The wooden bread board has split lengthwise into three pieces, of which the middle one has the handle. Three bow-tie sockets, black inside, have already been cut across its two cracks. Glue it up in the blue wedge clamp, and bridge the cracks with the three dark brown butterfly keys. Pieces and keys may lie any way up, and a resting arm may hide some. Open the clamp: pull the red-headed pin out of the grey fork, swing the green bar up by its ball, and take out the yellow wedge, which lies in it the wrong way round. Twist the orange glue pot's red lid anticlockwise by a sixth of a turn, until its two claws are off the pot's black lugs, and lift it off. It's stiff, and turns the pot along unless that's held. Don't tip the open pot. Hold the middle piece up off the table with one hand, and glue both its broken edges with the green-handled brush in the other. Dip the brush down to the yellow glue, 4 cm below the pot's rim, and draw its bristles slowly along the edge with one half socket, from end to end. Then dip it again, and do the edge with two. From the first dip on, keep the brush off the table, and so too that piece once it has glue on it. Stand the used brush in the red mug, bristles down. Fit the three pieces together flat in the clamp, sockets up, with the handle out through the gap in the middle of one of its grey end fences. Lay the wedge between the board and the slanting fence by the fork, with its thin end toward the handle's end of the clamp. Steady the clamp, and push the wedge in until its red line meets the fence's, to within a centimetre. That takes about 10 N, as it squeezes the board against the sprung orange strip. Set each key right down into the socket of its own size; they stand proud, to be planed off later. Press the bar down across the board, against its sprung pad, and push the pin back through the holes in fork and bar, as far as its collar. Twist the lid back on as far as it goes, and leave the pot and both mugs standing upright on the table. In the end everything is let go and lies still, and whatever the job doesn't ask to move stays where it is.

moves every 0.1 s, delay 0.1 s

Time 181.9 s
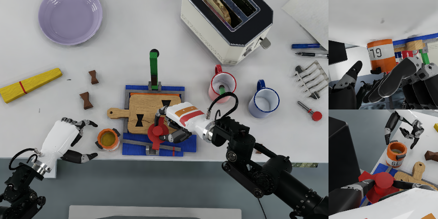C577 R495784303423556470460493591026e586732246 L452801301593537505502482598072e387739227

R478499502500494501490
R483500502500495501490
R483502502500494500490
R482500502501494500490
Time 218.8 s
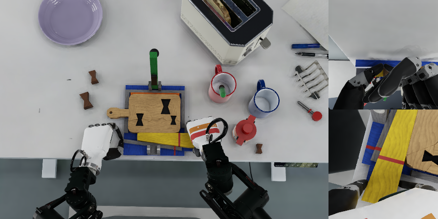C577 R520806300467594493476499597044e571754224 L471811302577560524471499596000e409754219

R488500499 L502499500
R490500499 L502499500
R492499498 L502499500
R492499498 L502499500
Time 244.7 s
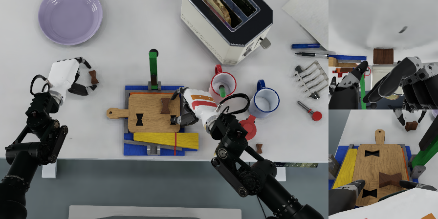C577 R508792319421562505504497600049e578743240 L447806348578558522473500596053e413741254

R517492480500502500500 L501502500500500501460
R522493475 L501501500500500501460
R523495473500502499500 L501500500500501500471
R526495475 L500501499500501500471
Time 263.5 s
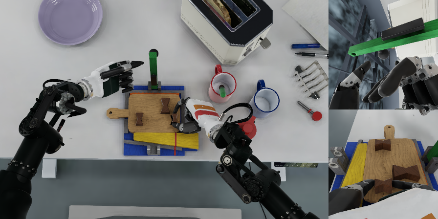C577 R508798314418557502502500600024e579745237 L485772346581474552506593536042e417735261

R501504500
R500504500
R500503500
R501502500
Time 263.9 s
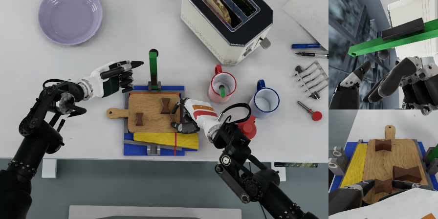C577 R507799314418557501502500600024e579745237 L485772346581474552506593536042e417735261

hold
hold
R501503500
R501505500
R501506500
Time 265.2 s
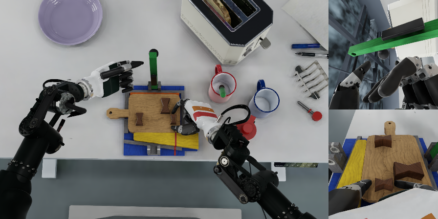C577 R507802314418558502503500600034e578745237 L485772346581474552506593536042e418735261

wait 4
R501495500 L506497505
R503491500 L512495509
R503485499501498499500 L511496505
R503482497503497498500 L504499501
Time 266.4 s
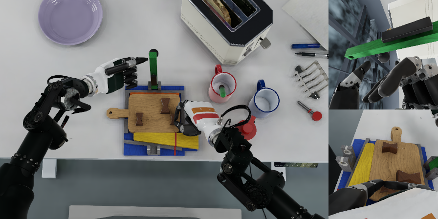C577 R508794311424565501492489599000e583742236 L488771348582474552506593536042e419732264

R494502488512489491500
R494503488511489491500
R494504490511489490500 Le496492505
R494505491511490491500 Le496491505
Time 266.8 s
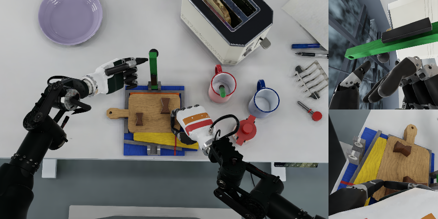C577 R506795307435576502474475593000e585742235 L488771348581474552507593536042e419731264

R496502495506494495500e498504496
R497504496503497497500e497505495
R497506497503497498500
R497508496502497498500
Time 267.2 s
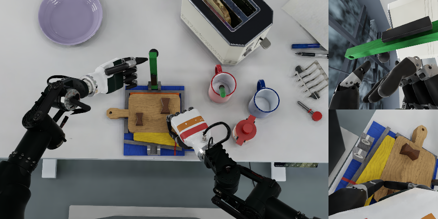C577 R504796305441581505464469588000e584742235 L488771348582474552506593536042e418730265

R499506498502498498500
R498506498 Le498492505
R499507499501499500500 Le498492505
R499507499 L499502500
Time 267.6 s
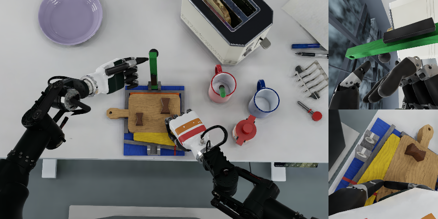C577 R504799304443582505461467586000e584743234 L488770348581474552507593536042e418728266

R500504499
Re497504496
Re498504496
hold
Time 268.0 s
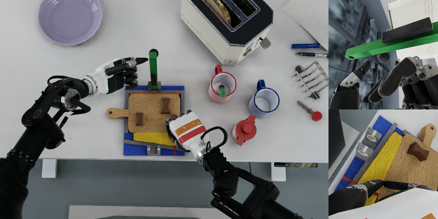C577 R504800304443582506460467586000e583744234 L488771348581474552506593536042e417728266

hold
hold
hold
hold
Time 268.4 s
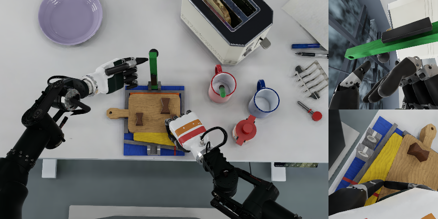C577 R504800303443582505460467586000e583744233 L488771348581474552506593536042e418728267

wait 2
R500503500 L504499503
R500505500 L508498505
R500506500 L511497505
R500506500 L509498505
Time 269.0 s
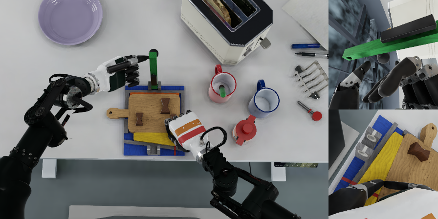C577 R504801304443582505460467586000e583744233 L490770350581474552506593537042e420727267

R500506499 L508498504
R500505499 L508498503
R500504499 L506499502
R500504499 L505499502
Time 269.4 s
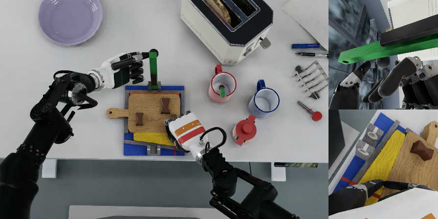C577 R504803304443582505461467586000e582745233 L492769351581474552506593537042e424726269

R500506498 L506499502e508492505
R500505498 L505499501500501500460e505493504
R501504498 L502501499500502502460
R501504498 L501500500500500500480
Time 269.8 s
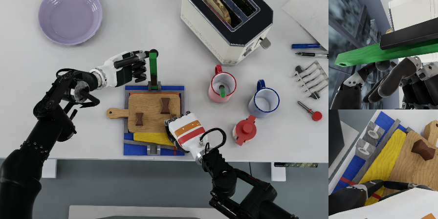C577 R504804304442581506461466585000e582745233 L494769352582474552506593536024e426724270

R501504498 L501500500500500500480
R501504498 L501501499500500500480
R501504498 L501501499
R501504498
R501504498
R501504498
R501504498
R501504497 L500500498501502501490
R501504497 L500499495503503501490
R501504498 L500498491507506503490
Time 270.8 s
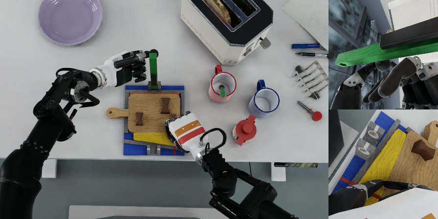C577 R504804304442581506461466585000e581745233 L494769352582474550506592538025e426724270

R501504498 L501498488510508504490
R501504497 L501498485512509505490
R501504497 L500498482514510506490
R501504497 L500499481514511506490
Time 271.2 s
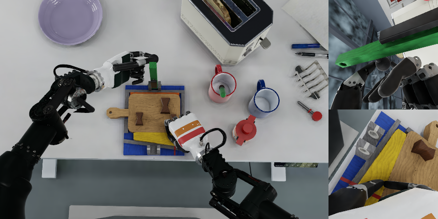C577 R504804304442581506461466585000e581745233 L494767347589472537505585552025e420724269

R501504497 L500500481514510507490
R501504497 L500501481514509507490
R501504497 L500501480514509508490
R501504497 L500503480514509508490
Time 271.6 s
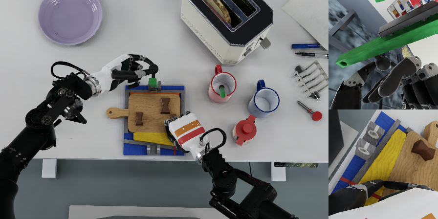C577 R504804304442581506461466585000e581745233 L494766340595475518506572569025e413723268

R501504497 L500504480514508508490
R501504497 L500505480513507509490
R501504497 L500506479514507509490
R501504497 L500507479514506509490
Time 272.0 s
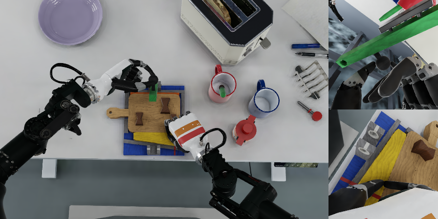C577 R504804304442581506461466585000e581745233 L494767333599484503506556583025e407721266

R501504497 L500508479514505509490
R501504497 L501510479514505509490
R501504497 L500511479514505509490
R501504497 L500512479515504509490
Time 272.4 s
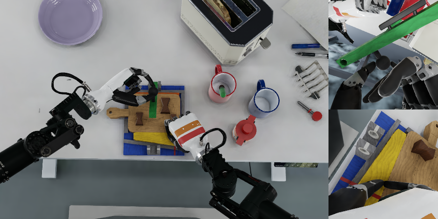C577 R504804304442581506461466585000e581745233 L494769326600497494506535593025e403721265

R501504497 L500514480515503509490
R501504497 L500515480515502509490
R501504497 L500516481515501509490
R501504497 L500517482514501508490
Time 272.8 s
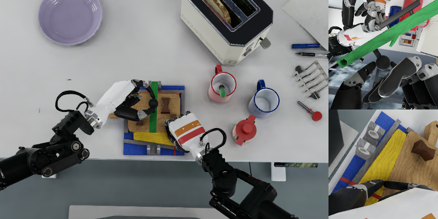C577 R504804304442581506461466585000e581745233 L494773319599512492506511599025e401722263

R501504497 L500518482514501508490e500518489
R501504497 L500520483515500508490e501522486
R501504497 L499520485514498506490
R501504497 L500521486515498506490
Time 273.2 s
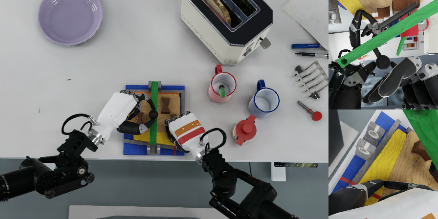C577 R504804304442581506461466585000e581745233 L494779312597524496507487599024e402729259

R501504497 L500522487515499506490
R501504497 L499515493507498503490
R501504497 L499513495505498503490
R501504497 L499513495509498504490e508524472
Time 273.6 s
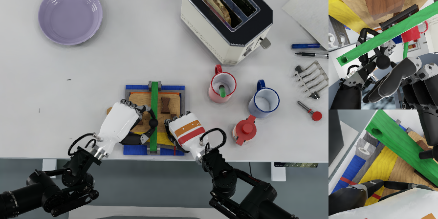C577 R504804304442581506461466585000e581745233 L494785308595530503507468595024e403739249

R501504497 L499513495508498503490e510525470
R501504497 L499509497503498501490
R501504497 L499508498503498501490
R501504497 L499509498505499502490
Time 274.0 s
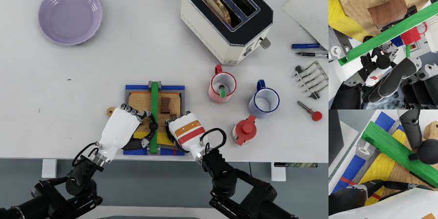C577 R504804304442581506461466585000e581745233 L494788307594533508506459591024e406747241

R501504497 L499510498505499502490
R501504497 L499509498504499502490
R501504497 L499508498503499501490
R501504497 L499508498503499501490
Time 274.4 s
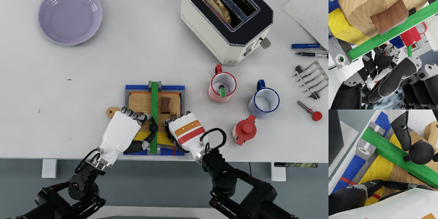C577 R504804304442581506461466585000e581745233 L494790306593534512507451587024e410751235

R501504497 L499507499
R501504497 L499507499
R501503497 L499506499
R501503497 L499506499
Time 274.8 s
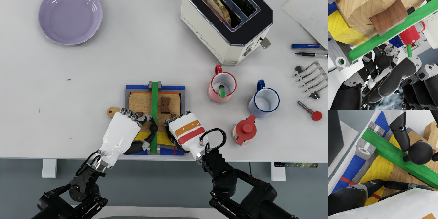C577 R504804304442581506461466585000e582745233 L494790306594533513506448585024e413753231

R501504497 L499506499
R501503497 L499506499
R501503497 L499506499
R501504497 L499506499
R501499497 L499506499
R502495497 L499506499
R508484498499501499500 L499506499
R513474500500503500500 L499506499
R525470500500506503540 L499506499
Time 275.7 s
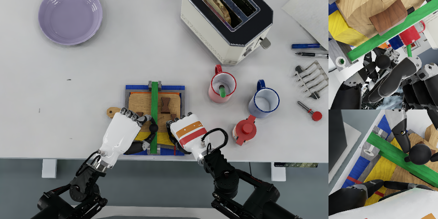C577 R506800302443582505461468586000e585744232 L494790306594533513506448585024e413753231

R535471498499509504540 L499506499
R539478498498510503526 L499506499
R535484498498509503509e517492476 L499506499
R535487499498509503505e514493475 L499506499
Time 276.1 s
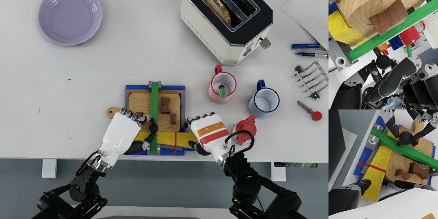C577 R519790301440579510473468591036e594738225 L494790306594533513506448585024e413753231

R522493498499506502500 L499506499
R523494499499506502500 L499506499
R530492500498508504500 L499506499
R536491501497510503500 L499506499
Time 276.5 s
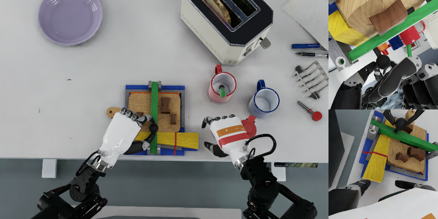C577 R530787301438577514485470594037e598735218 L494790306594533513506448585024e413753231

R522494500498506502500 L499506499
R523495502499506502500 L499506499
R531495502498508503500e507492485 L499506499
R537494503497510503500e508490484 L499506499
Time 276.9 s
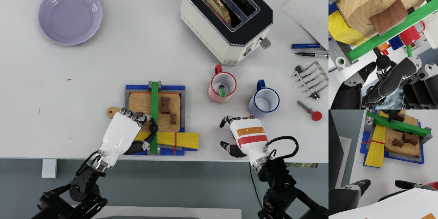C577 R541784301436575518496473596037e602731213 L494790306594533513506448585024e413753231

R524497501498507502500 L499506499
R525499503498506501500 L499506499
R531499504497508503500 L499506499
R538499506497510502500 L499506499
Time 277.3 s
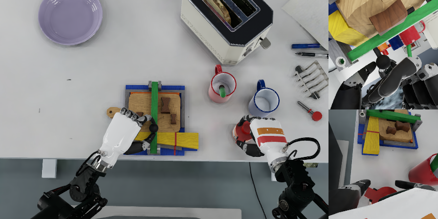C577 R553783301435573522508477597037e604727209 L494790306594533513506448585024e413753231

R524500503498506501500 L499506499
R524501504498506502500 L499506499
R531502506497509503500 L499506499
R538503507497510502500 L499506499
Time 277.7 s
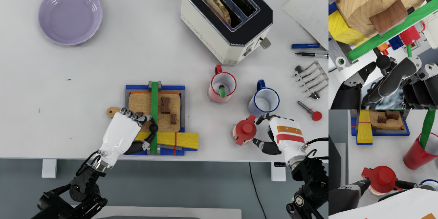C577 R564784302435571526520482596037e606724207 L494790306594533513506448585024e413753231

R522502505498506501500 L499506499
R523504506498506501500 L499506499
R529505508498508503500 L499506499
R535506509497509503500 L499506499
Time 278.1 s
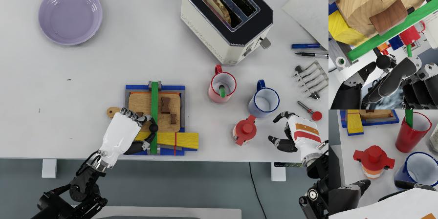C577 R576786304436570530530487594037e606723207 L494790306594533513506448585024e413753231

R522503506498506501500 L499506499
R522504508499506501500 L499506499
R529508510498508503500 L499506499
R534510512498509503500 L499506499
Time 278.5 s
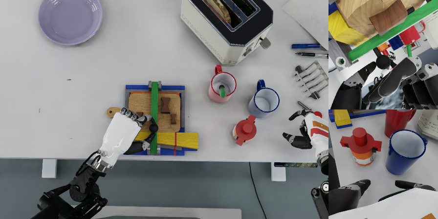C577 R587789307437570534540492591037e606723208 L494790306594533513506448585024e413753231

R520505509499505502500 L499506499
R519506509499505502500 L499506499
R526510512499507502500 L499506499
R530512512498508502500 L499506499
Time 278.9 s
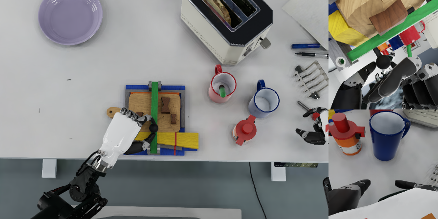C577 R598793310438568538549496587037e605726211 L494790306594533513506448585024e413753231

R519507509499506502500 L499506499
R515505508500505502500 L499506499
R515507508500504502500 L499506499
R515507508499504502500 L499506499
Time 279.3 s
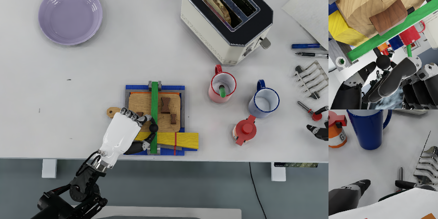C577 R606797313439567542556499583037e603728216 L494790306594533513506448585024e413753231

R512505507499503501500 L499506499
R509503506500502501500 L499506499
R506502505 L499506499
R506502504500502500500 L499506499
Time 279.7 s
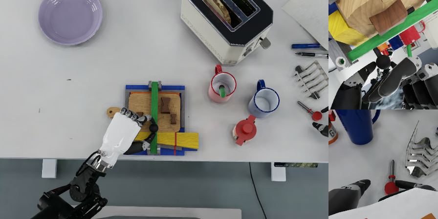C577 R611800315439567544559502580037e602729220 L494790306594533513506448585024e413753231

R506502504 L499506499
R506503504500502500500 L499506499
R505503504 L499507499
R504502504500501501500 L499507499
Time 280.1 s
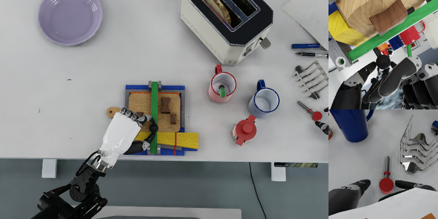C577 R613801316440567545562502579037e601730222 L494790306594533513506448585024e413753231

R503500503 L499506499
R501499502 L498506499
L498506499
L499506499
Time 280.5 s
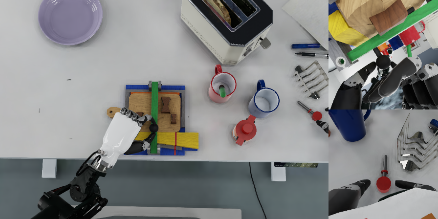C577 R614802316440566545562503578037e600731224 L494791306594533513506448585024e413753231

L499506499
L498506499
L498506499
L499506499
R499504501 L499506499
R498509502 L498506499
R497511502 L498506499
R498510502 L499506499
R499508501 L499506499
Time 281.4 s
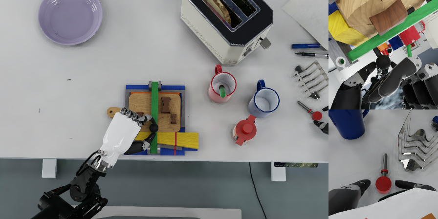C577 R614805317440566545562503578037e599732225 L494790306594533513506448585024e413753231

R499507501 L498506499
R499506501 L498506499
R499506501 L499506499
R499506502 L499506499
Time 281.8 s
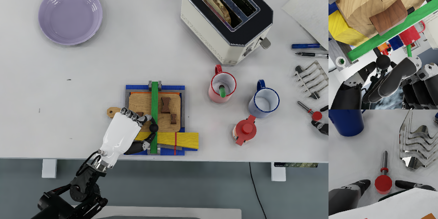C577 R613808317440566545562503578037e597733227 L494790306594533513506448585024e413753231

R499504501501500500460 L498506499
R499501501501500500460 L498506499
R501501499500500500480 L499506499
R501500499500500500480 L499506499
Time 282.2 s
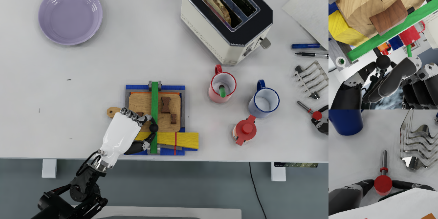C577 R613809318440566546562502579025e596734228 L494790306594533513506448585024e413753231

R501500499499500499480 L498506499
L498506499
L499506499
L499506499
